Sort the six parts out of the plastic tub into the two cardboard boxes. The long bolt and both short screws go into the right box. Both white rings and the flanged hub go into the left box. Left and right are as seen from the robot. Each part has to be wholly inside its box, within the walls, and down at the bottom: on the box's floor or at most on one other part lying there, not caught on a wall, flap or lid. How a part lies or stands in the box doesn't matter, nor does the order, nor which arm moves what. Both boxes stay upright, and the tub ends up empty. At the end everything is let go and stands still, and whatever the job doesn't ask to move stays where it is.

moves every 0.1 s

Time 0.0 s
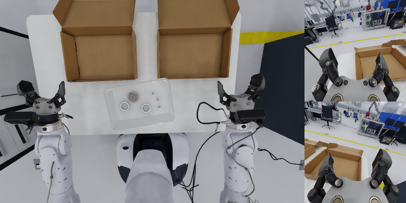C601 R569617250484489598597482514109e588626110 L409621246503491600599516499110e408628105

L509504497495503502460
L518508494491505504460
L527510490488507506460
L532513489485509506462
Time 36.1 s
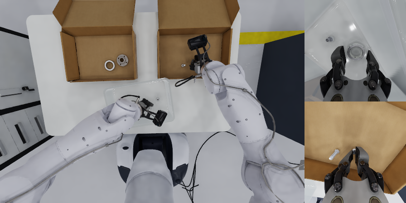C601 R550676265490594533595500531006e583588177 L493678206530594486458500409059e417582177

L499502501
hold
hold
hold
hold
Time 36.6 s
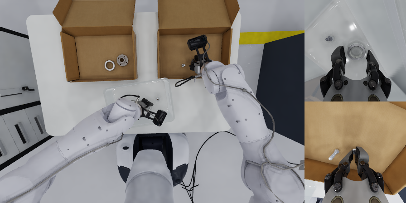C601 R550676265490594533595500531006e582588177 L493678206530594486458500409059e417582177

R500500500500500500517 L500500500500500500460
R500500500500500500517 L500500500500500500460
R500500500500500500513 L500500500500500500460
L500500500500500500460
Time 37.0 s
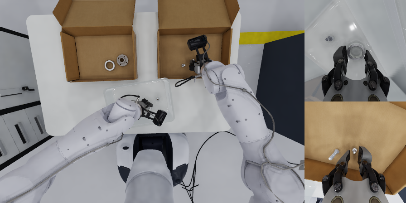C601 R550676265490594533595500531022e583588177 L493678206530594486458500409048e416582177

L500500500500500500460
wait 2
R500490499499496500500 L499488501500494500490
R499480499499492499500 L498476502500488499490
R497470498499489498500 L496464506501485498490
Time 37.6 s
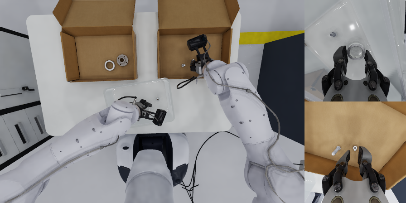C601 R550671264488594530592499538022e584586177 L492673207532594490470500405048e412579176

R493467494499488498500 L494459508501483498490
R489469491499488498500 L489460513501482498490
R487473488499488498500 L484463517502482499490
R492485492499493499500 L489478511501489499490
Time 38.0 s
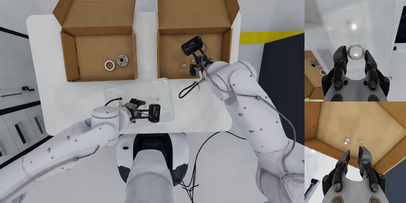C601 R545660260486595527585498553022e588580177 L487658212535594500495501400048e404572174

R498494498 L499491503
L501499498
hold
R497495496500497499500 L495493505500496500490
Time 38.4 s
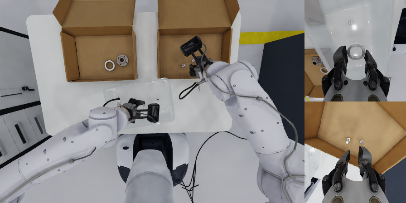C601 R545660259486595526584498554022e589580177 L487657212535594500496502400048e402571173

R493491491499494499500 L489487511500491500490
R487489487499491499500 L483483519501487499490
R485489485499491499500 L480483521501485498490
R483491483499490498500 L477486523501484499490
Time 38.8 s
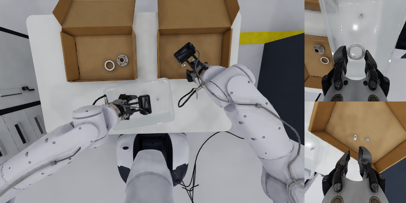C601 R540655254485596523577497564022e591578177 L479652219536593507516502401048e397569171

R483492482499490498500 L476488523501484499490
R483494482499490499500 L476491524501484499490
R483495482499490499500 L474493525501484499490
R483497482499491498500 L475495525501485499490
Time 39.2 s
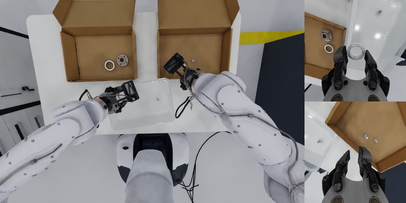C601 R534653246484597519568497574022e591576177 L470649229534593516538502408048e393568168

R483498482499490498500 L474496525501484499490
R482499481499490498500 L475497524501484499490e493507494
R481499481498490498500 L474499524500484499490e495508495
R480500481498490499500 L475501524500484498490
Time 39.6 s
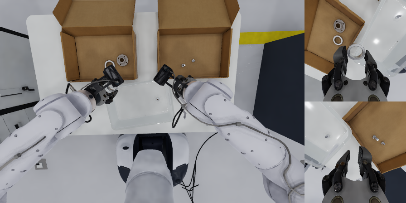C601 R527653239485598514557497582022e591576177 L459648239530592525558503419048e391570166

R480500481499490499500 L474501524500484498490
R481501480499490498500 L474503524500484499490
R480501481499489498500 L474504524501484499490
R481502481499489499500 L476505523501484499490
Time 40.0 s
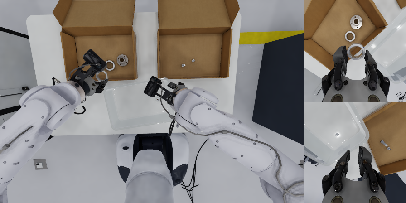C601 R521654232485598511546497589022e589576178 L450649248526591531574502432048e391571166

R481503481498490499500 L476506523500484499490
R482504481498490498500e490493506 L476508523500485499490
R480505481499490498500e489493507 L476510523501484499490
R483506483499490498500 L478515520501484499490
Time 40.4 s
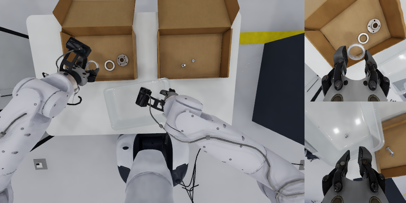C601 R513655224486599506532498595022e585575180 L438653258518591538589502454048e393574167

R485507484499491499500 L483517516500487498490
R489506489499494499500 L488513510500491499490
R492511492499495499500 L492512507500492499490
R495514495499496500500 L496513505500493499490e506513500
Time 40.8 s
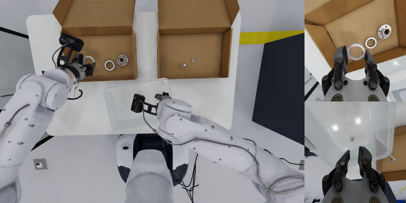C601 R510659220487599504523499597022e582576181 L434658263513590541594501466048e396577168

R497514495499497500500e494500502 L497513503500494499490e505513500
R497511497500497499500e494498503 L499511501500495499490
R498508498 L499508502500496500490
R498507498500498500500 L499507502500496499490
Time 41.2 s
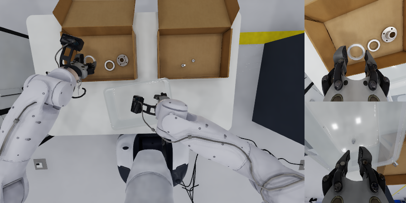C601 R509663219487599503520499598022e580576182 L433663264511590542596501473048e398581168

R498507498 L498506502500496499490
R498508498499498499500 L498507501500496500490
R497508498 L500507502500497500490
R498505498 L500504501
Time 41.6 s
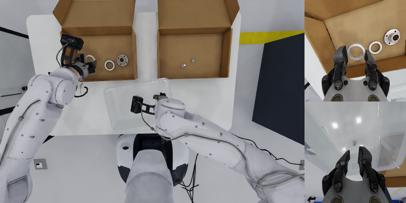C601 R508666218488599502518500598022e579577182 L432665264509590542597501477048e399582169

R499501499
hold
hold
R500509500 L500509500
R500516500 L500517500
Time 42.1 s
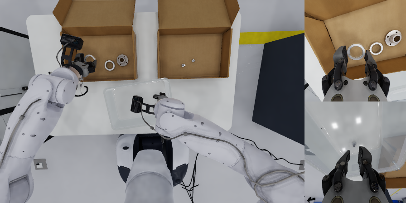C601 R508668218488599503518500598022e578578182 L432667265509590542598501478048e400583169

R501519498 L501519498
R500515498 L501515498
R500512498 L500512499
R500510499 L500510499
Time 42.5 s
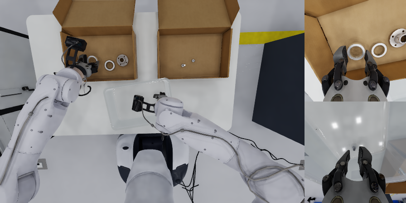C601 R509674218488599502518500598022e577581181 L432673265509590542598500478048e402586169

R500509499 L500509499
R500508499 L500509500
R500508499 L501509499
R500508499 L501508499
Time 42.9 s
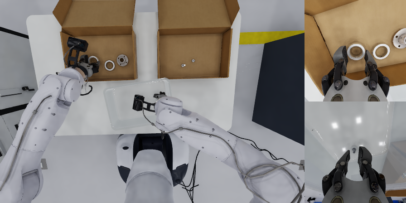C601 R509677218488599502518500598022e577582181 L432676265509590542598500478048e404587170

R500505499 L501505499
R500502499 L501503500
L500501500
hold
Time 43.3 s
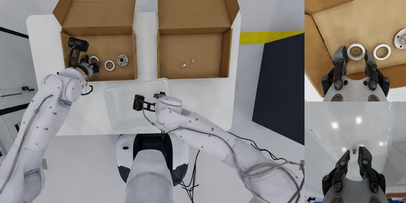C601 R509677218488599502518500598022e576583181 L432676265509590542598500478048e404588170

hold
R500500500500499500479 L501501499500500500515
R500500500500499500479 L501501499500500500515
R500500500500500500490 L500501499500500500513
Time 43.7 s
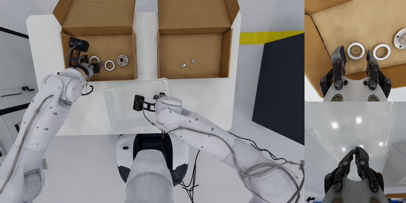C601 R509678217488599502517500599006e576583181 L432677265509590542598500478059e404588170

R499500501500500500495
R499500501500500500495
R500500500500500500495
hold
R500486500 L500484500
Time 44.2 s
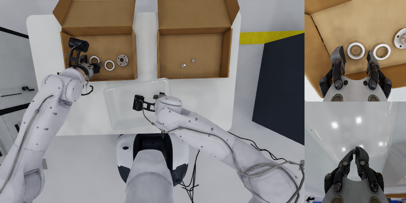C601 R509677217488599502517500599006e577582181 L432676264509590542598500478062e403587169

R500472500 L500469500
R500458505502506503495 L497452501
R501453508504511504495 L495445498
R505457516504512504495 L488444495
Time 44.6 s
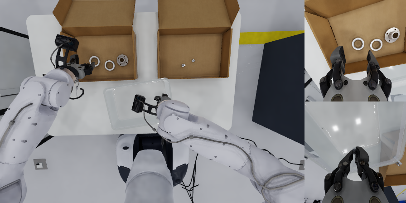C601 R509662219486599505527499596006e582576181 L429659262509591541598501478062e395580167

R506462522504512505495 L485447491
R505478515502508503495 L490469494e484492489
R501492505 L499488500e496501496
L504500499
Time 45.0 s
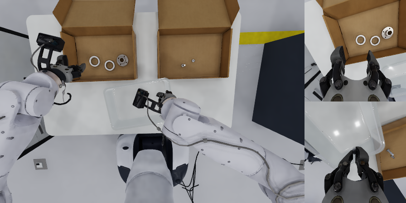C601 R511655224483598509535497594006e585573180 L425648261509590542598501478062e389575163

hold
hold
R503494508501504501495
R506488517502507502495
R510486528503510503495
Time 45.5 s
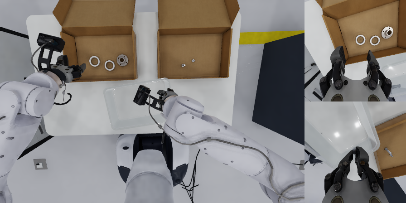C601 R512652228482598511541497591006e586573180 L426648260509590542598500478062e389575163

R512488533503512504495
R514491535503513504495
R514494535503512503495
R514497535503512503495
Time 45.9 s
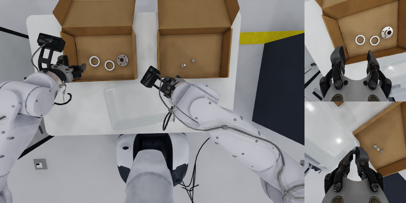C601 R517649242480596519556496583006e586572180 L426648260509590542598500478062e389575163

R512499534503512504495
R512503534503512504495
R512505533503512504495
R511510531502512503495
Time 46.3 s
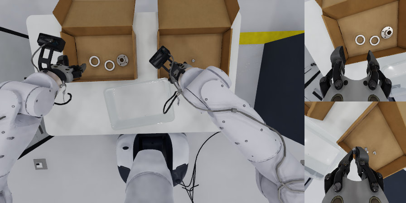C601 R522651256478594526569496572006e583575181 L426648260509590542598500478062e389575163

R511514531502512503495
R509520527503512504495e485518501
R509524524503512504495e485520500
R506529517502512504495
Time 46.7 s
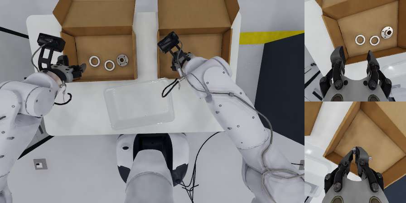C601 R525659267478591534581497559006e577581181 L426648260509590542598500478062e389575163

R504528512502510503495
R502521506501507502495
R502517504501506501495
R501515503501505502495
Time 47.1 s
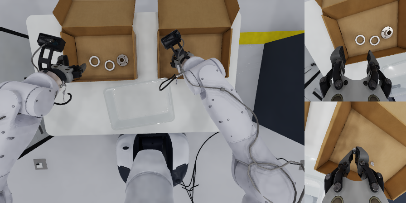C601 R526668270479590538586498551006e573585181 L426648260509590542598500478062e389575163

R500515501501505502495
R501512501501504501495
R500509501500503501495
R500507501500503501495
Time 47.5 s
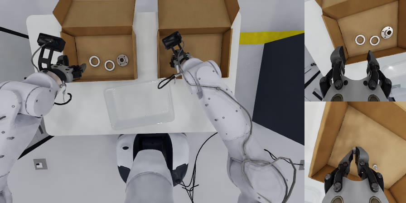C601 R526673270480589540589499546006e571588180 L426648260509590542598500478062e389575163

R500506501501503501495
R500507501
R500507501500502501495
R500505501
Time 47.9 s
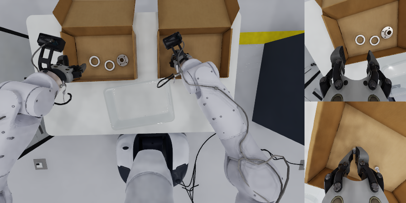C601 R526675270480589541590500543006e570589180 L426648260509590542598500478062e389575163

hold
hold
hold
hold
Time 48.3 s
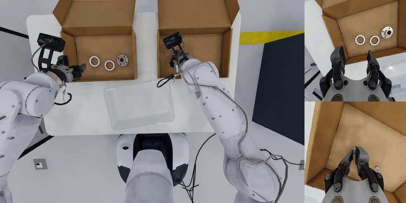C601 R526676270480589541590500543006e569590180 L426648260509590542598500478062e389575163

R499499500500501500520
R500500500500501500520
R499500500500500500515
hold
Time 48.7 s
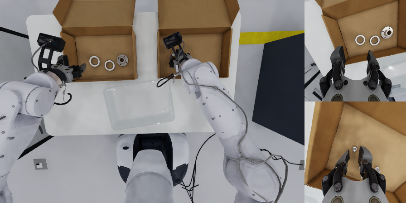C601 R526676271481589541591500542025e569590180 L426648260509590542598500478062e389575163

hold
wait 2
R500489500
R500478500
R501466501
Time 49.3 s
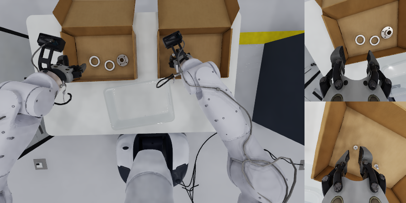C601 R526670270481589541591500542025e573587180 L426648260509590542598500478062e389575163

R501462500
R501457489
R501453477
R501471484
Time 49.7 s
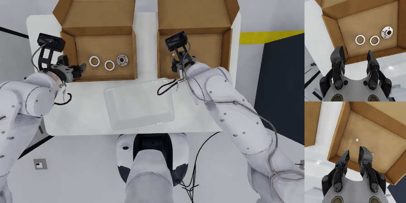C601 R526654265481589541591500542025e583581179 L426648260509590542598500478062e389575163

R499490496e508501496
hold
hold
hold
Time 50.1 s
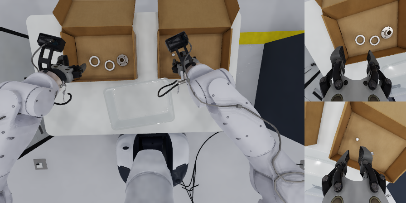C601 R527653264481589541591500542025e585582178 L426648260509590542598500478062e389575163

hold
hold
hold
hold
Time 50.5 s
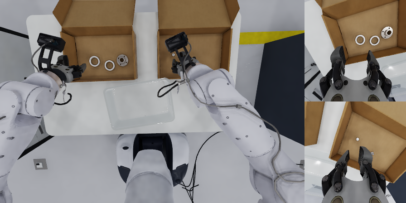C601 R526653264481589541591500542025e585582178 L426648260509590542598500478062e389575163

hold
hold
hold
hold
